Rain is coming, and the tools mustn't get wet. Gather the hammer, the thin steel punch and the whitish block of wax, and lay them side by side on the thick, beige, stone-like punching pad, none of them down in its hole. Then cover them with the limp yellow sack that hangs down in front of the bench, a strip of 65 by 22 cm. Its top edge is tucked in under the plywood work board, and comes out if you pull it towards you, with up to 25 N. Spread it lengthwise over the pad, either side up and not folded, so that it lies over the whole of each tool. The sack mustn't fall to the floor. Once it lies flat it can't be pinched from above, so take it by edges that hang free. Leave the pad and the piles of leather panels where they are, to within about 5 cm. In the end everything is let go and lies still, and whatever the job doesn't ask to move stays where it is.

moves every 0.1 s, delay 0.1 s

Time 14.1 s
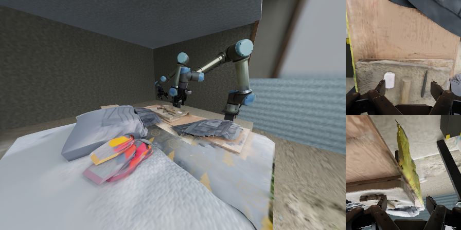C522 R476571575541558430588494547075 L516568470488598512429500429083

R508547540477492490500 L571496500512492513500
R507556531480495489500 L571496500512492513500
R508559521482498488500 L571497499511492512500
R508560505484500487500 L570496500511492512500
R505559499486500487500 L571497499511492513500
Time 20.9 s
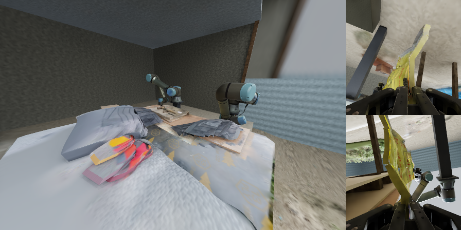C522 R496617577561501421578482560004 L595626482429549550456524413004

hold
hold
hold
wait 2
R500489501 L500489500
R500478501500499500496 L499479500500501501497
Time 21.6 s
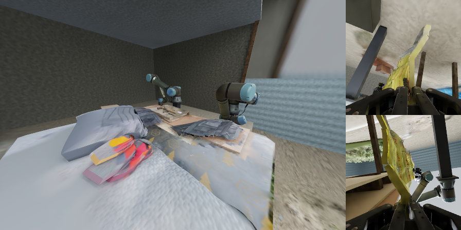C522 R496617577561500421578482560004 L595626482429549550456524413004

R499457503500497500496 L498457501499502502497
R498446503500496500496 L498445501498502502497
R497436503500495499496 L497434501499502502497
R497435502500496499496 L496434501
R489436498505498495496 L488434497503502498497
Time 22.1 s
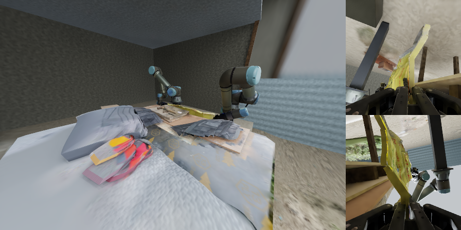C522 R495596578565499424575482564004 L595604483429548551453522414004

R481438494509501492496 L481436494506501494497
R474441490513503489496 L473438488509500490497
R472442490514504489496 L471439488510499488497
R472444490516508488496 L466439484512500486497
R472445491518511487496 L463440483513501485497
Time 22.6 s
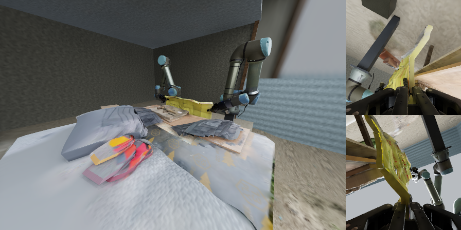C522 R488570575563501423573464559004 L586579479435550557456536418004

R469448490520513487496 L459443480514502483497
R466451489521512486496 L457446480515502481497
R456465483522510486496 L450458479515501479497
R448478479523509485496 L445468479515499478497
R440497475522507486496 L440488479514498479497
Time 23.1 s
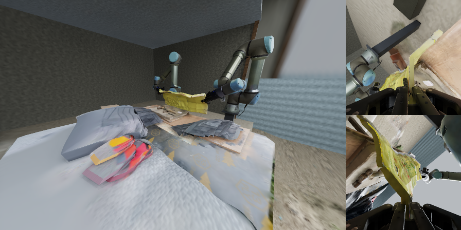C522 R473547570550514415569434530004 L568554471450552570469565430004

R439508476521506486496 L440498479513497479497
R440517475520504487496 L440508479512498480497
R442519476521504487496 L441508480511498480497
R451526477519503488496 L450516481510499481497
R458532479518503489496 L458521483510499481497
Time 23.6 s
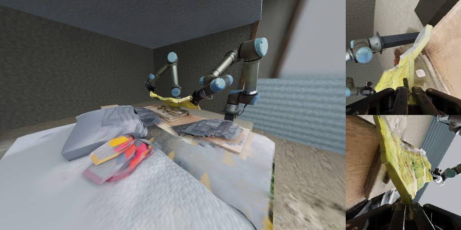C522 R443552557548534419552415495004 L538553460466550579500584446004

R470537482515502490496 L470526485508499484497
R476538485514501491496 L476527488507499486497
R483539488511500492496 L483528490505499487497
R485539488511500493496 L485528491505500487497
R489534490509500494496 L488525492504500489497
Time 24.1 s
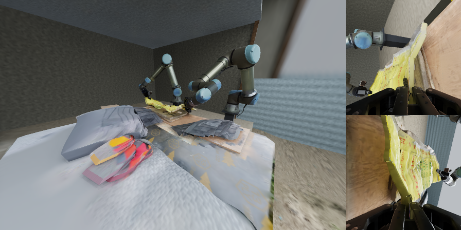C522 R431569550553544427538411474004 L525565454477548585522587457004

R490530491509500494496 L489522493504500491497
R494517495505500497496 L493513496502500495497
R497508498 L497505499
hold
hold
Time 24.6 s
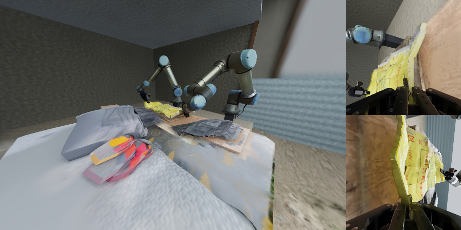C522 R428578547555547431533412466004 L522572451481546587530587460004

hold
hold
hold
hold
hold
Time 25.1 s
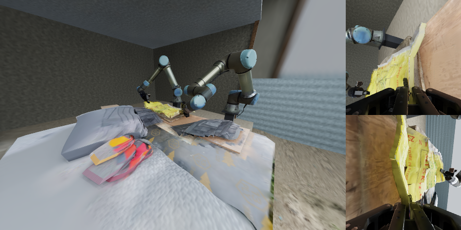C522 R428578547555547431533412466004 L522572451482546587530587460004

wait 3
R500500500500500500540 L500500500500500500540
R500500500500500500540 L500500500500500500540
R500500500500500500540 L500500500500500500540
R500500500500500500540 L500500500500500500540
R500500500500500500532 L500500500500500500531
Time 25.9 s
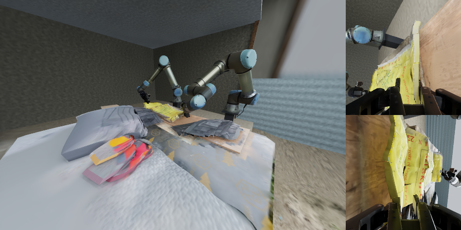C522 R428578547555547431533412466034 L522572451482546587530586460036

R500500500500500500520 L500500500500500500518
R500500500500500500508 L500500500500500500506
hold
hold
hold
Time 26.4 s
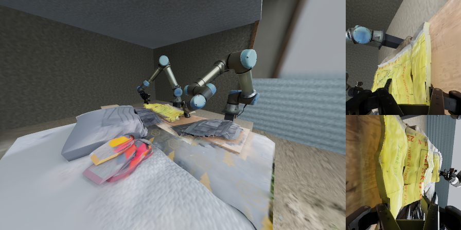C522 R428578547555547431533412466060 L522572451482546587530586460061

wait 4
R494497507 L502496492
R489495513 L503492483
R482492521 L505488474
R481492523 L507490471
R480477524 L507476470
R481461523 L507462469
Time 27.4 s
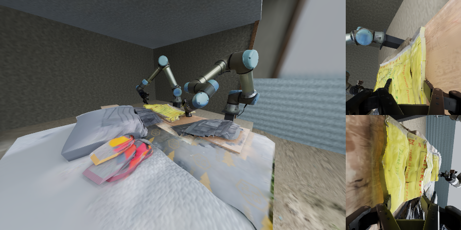C522 R422575555555547431533412466060 L524566443482547587530586460061

R482446521 L506447471
R483442520 L507440472
R487452515 L505450479
R490464511 L504463484
R496484505 L502483492
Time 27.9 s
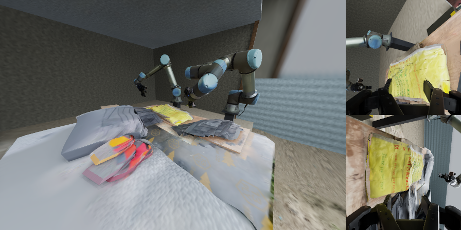C522 R415554563555547431533412466060 L526545432482546587530586460061

R498493502 L501493496
L501502499
L500502499
L500502499
L500502499
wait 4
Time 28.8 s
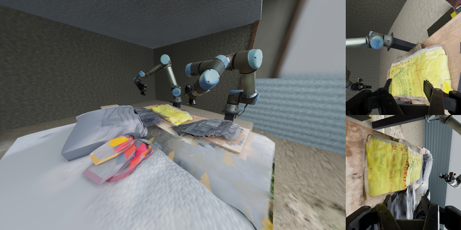C522 R414550564555547431533412466060 L526541430482547587530586460061

hold
hold
hold
hold
hold
